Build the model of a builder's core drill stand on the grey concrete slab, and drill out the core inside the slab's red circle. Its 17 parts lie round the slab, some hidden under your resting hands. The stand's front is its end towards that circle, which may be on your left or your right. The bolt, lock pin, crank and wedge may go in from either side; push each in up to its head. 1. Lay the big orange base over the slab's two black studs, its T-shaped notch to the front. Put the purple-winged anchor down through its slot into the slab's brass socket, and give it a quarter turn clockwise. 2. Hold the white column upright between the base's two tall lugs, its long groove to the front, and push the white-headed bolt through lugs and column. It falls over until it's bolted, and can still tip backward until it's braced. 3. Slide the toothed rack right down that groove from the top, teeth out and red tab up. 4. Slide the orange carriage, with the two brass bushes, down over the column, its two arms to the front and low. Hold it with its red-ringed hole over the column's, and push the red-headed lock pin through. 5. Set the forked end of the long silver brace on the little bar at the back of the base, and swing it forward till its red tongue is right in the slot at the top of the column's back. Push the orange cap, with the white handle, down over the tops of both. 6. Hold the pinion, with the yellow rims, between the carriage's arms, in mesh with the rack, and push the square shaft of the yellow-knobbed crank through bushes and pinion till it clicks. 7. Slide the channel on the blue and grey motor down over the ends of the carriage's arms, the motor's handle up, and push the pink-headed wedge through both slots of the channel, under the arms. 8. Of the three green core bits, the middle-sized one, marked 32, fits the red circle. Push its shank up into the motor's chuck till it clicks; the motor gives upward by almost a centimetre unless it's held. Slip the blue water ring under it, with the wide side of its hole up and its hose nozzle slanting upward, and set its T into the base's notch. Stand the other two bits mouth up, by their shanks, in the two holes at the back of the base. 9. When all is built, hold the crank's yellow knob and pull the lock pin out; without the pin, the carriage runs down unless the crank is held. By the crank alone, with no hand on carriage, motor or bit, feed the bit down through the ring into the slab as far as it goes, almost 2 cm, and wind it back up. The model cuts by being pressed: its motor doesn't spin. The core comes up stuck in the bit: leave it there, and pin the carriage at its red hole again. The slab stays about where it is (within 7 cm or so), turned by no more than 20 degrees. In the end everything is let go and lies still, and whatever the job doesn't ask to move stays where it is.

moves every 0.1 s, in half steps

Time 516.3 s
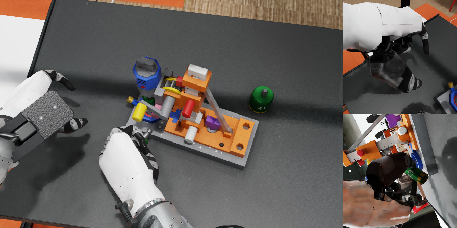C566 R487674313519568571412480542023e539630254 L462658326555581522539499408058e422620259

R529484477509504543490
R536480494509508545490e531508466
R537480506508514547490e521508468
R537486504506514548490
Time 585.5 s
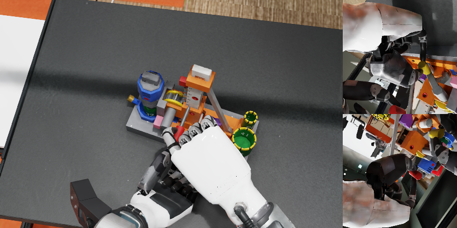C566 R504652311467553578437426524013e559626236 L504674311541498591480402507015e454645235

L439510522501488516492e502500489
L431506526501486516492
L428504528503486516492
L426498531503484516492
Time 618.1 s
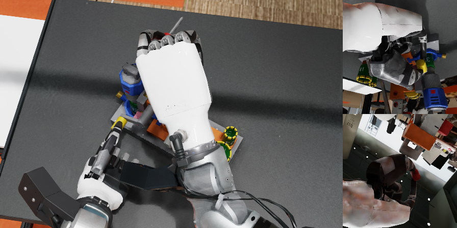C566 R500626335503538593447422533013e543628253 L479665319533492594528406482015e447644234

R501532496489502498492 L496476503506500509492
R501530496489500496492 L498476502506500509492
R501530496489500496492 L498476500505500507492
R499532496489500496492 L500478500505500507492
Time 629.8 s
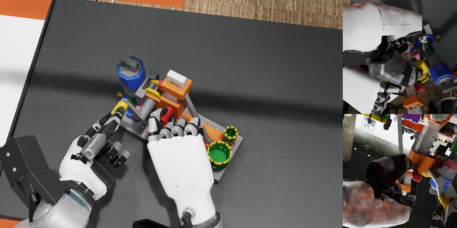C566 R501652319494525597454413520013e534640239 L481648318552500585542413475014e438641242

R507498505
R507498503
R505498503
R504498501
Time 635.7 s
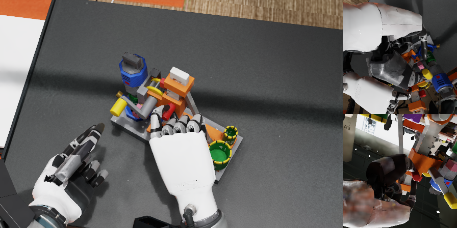C566 R501652320495525597455413520013e534640239 L474646310552500585541413474031e431638233

R503498504
R505500503
R503498504
R503498504
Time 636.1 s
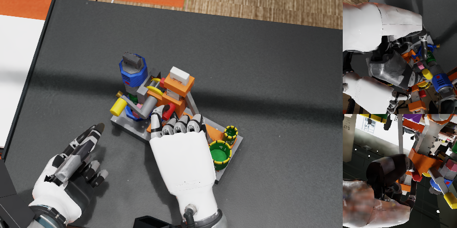C566 R501651320494525597455413520013e534640239 L474646310552500585541413474031e431638233

hold
hold
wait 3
R500500500
R500500500500500500515
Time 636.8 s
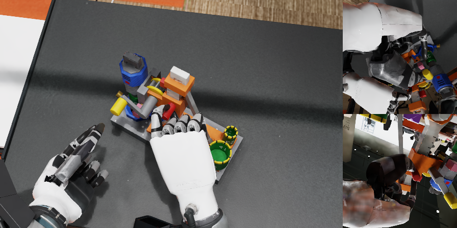C566 R501651320494525597455413520013e534639239 L474646310552500585541413474031e431638233

R500500500500500500515
R500500500500500500511
hold
R495502497
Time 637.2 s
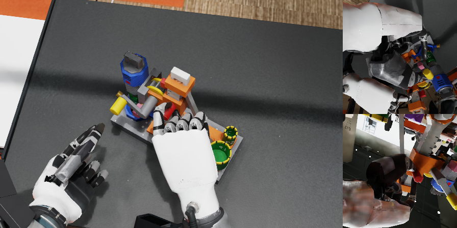C566 R502651321495525597455413521015e534639240 L474646310552500585541413474031e431638233

R495502497
R495502497500498500514
R497502496500500500514
R500504498498500500509
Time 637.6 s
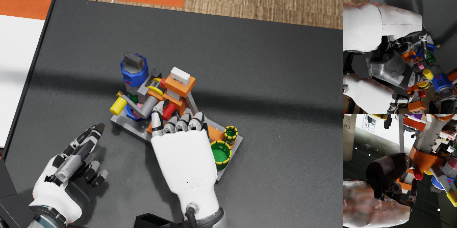C566 R502650321494523597455413518025e534639240 L474646310552500585541413474031e431638233

R502508500
R502508500
R500506500
R499504496
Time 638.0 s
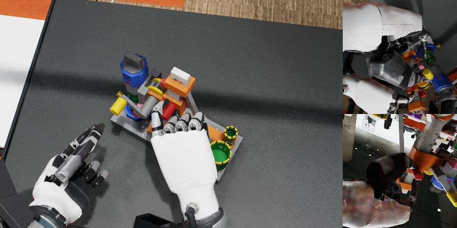C566 R502650321494524597455413519025e535639239 L474646310552500585541413474031e431638233

R501504492
R498496478
R500488465
R493480461
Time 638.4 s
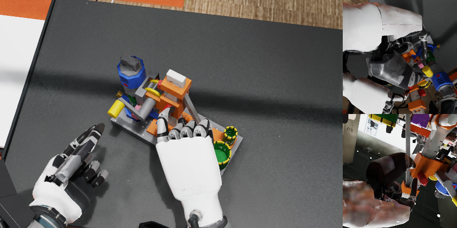C566 R504652317497528596455414524025e537640237 L474646310552500585541413474031e431638233

R486476464506496501500
R483476470506494501500
R489482480506496501500
R487484482504496501500
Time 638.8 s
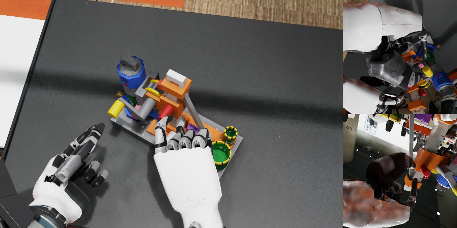C566 R504650314497527596455414522025e539640234 L474646310552500585541413474031e431638233

R493488481
R488484478504494501500
R488484478504496501500
R488486478504496501500
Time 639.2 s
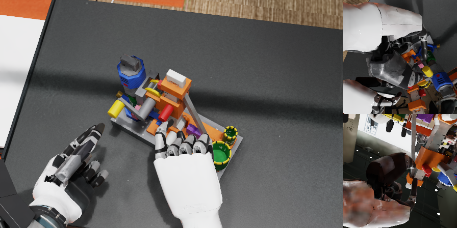C566 R503649311497527596455414523026e540640232 L474646310552500585541413474031e431638233

R489488484
R488488490504496499500
R491492493504496499500
R491492493504496499500
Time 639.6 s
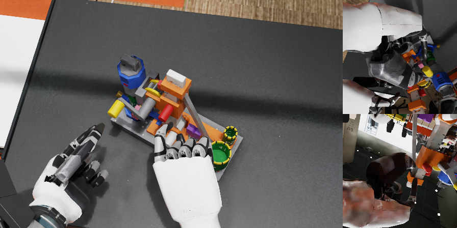C566 R503649310497527596455414523026e541640231 L474646310552500585541413474032e431638233

R491490493504496501500
R491492493504496501500
R491492495504496501500
R495496497
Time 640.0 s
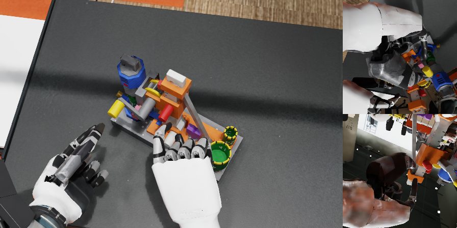C566 R503648309496525597455413521026e541640231 L474646310552500585541413474032e431638233

hold
hold
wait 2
R506502499492490491500
R512502498487480484500
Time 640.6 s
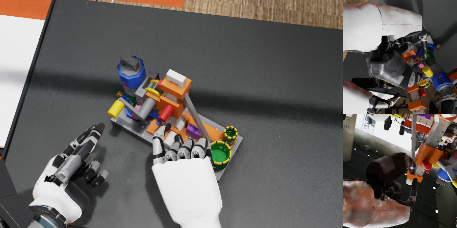C566 R503648309493527596452415521026e543638231 L474646310552500585541413474032e431638233

R511506494478472479500
R507510493474474480500
R509516490470476481500
R511518490470478481500
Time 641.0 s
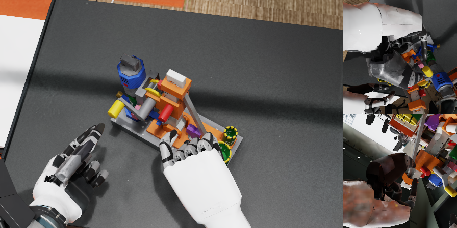C566 R506650307483542589436427523026e556629232 L474646310552500585541413474032e431638233

R512518488468480479500
R512516488468482479500
R514516486468482479500
R516516485468484479500
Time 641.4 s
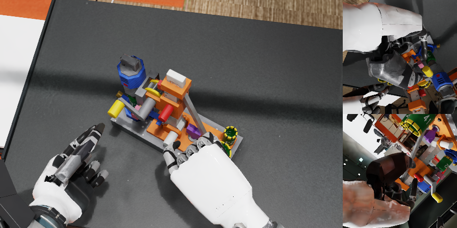C566 R508653304480560578423441525026e564619234 L474646310552500585541413474032e431638233

R518516485468484477500
R516514485468484477500
R516514485470486477500
R516512485472490480500
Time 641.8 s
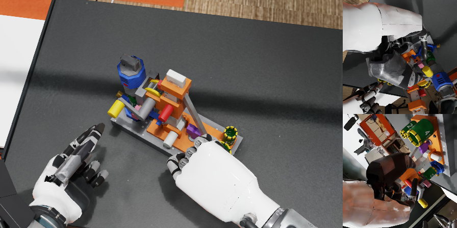C566 R510656300482575564412458524026e567609236 L474646310552500585541413474032e431638233

R516508489477492484500
R517506493482494487500
R515504495484496487500
R518502497484498487500
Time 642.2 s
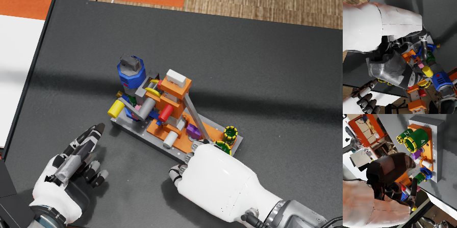C566 R511658297486583554407470523026e568605237 L474646310552500585541413474032e431638233

R518500499484498488500
R515498504491500493500
R511496508
R512494514
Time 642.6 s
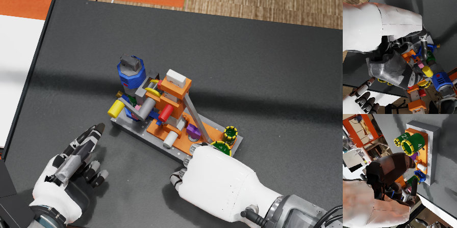C566 R512659296488587548405475521026e568603238 L474646310552500585541413474032e431638233

R511490514500506500500
R511490514502506500500
R511490514502506500500
R509490515
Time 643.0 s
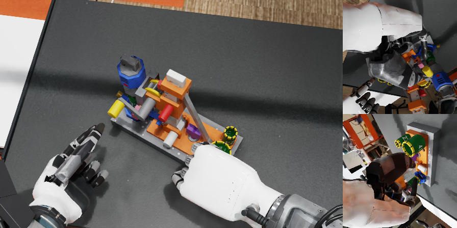C566 R512659296489587548406476522026e568603238 L474646310552500585541413474032e431638233

R506492513
R503494508
R501496504
hold
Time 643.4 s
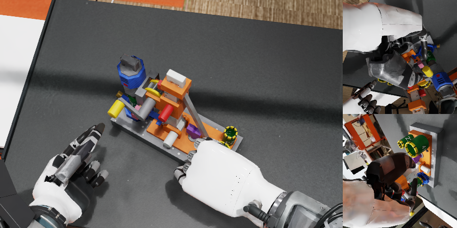C566 R513658297490587549406475524026e568603238 L474646310552500585541413474032e431638233

hold
hold
hold
L505510505506508487465
L510518509514514473465
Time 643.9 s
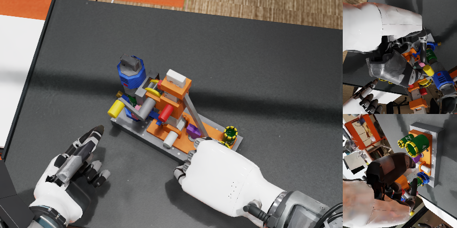C566 R513658297489587549406475523026e568603238 L475648310555496583537412471007e430638232

L510530511516518465490
L512532510518520463500
L514536512516522463500
L518538511516524463500
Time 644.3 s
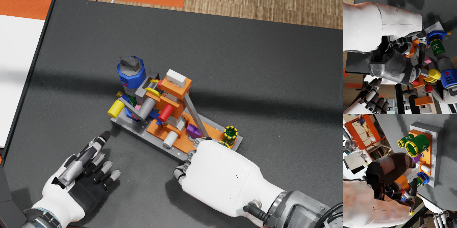C566 R513658297489587549406475523026e568603238 L478654312562475575512409459000e429637229

L518538513514524461500
L520536513514524461500
L513526508508516474500
L512524510505512479500
